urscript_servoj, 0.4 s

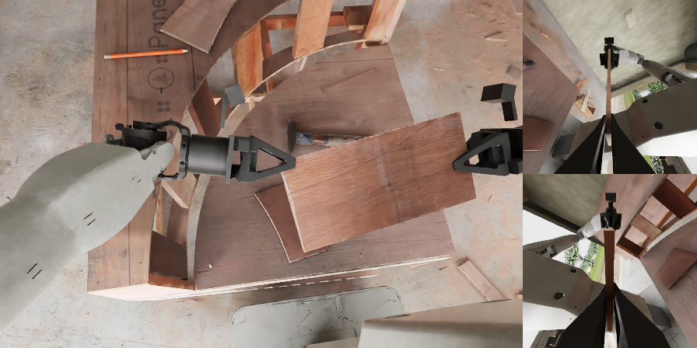R joints -38 -73 78 112 -92 -26 52, 340 -134 106, -16 98 -9, 46 0 -89, 8. L joints 23 69 -58 -109 88 34 55, 365 138 115, -18 -98 -7, -46 2 89, 8. Camera 163 240 618, 35 -11 -93, -13 -99 7
servoj([-0.6600, -1.2824, 1.3582, 1.9620, -1.6127, -0.4509, 0.9089]) # right
rq_move(232) # right
servoj([0.4086, 1.2073, -1.0044, -1.9078, 1.5333, 0.5946, 0.9621]) # left
rq_move(231) # left

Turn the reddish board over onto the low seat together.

servoj([-0.6513, -1.3469, 1.3339, 2.0524, -1.2733, -0.0385, 0.8523]) # right
rq_move(255) # right
servoj([0.3827, 1.2895, -0.9605, -2.0250, 1.2382, 0.1538, 0.9370]) # left
rq_move(255) # left
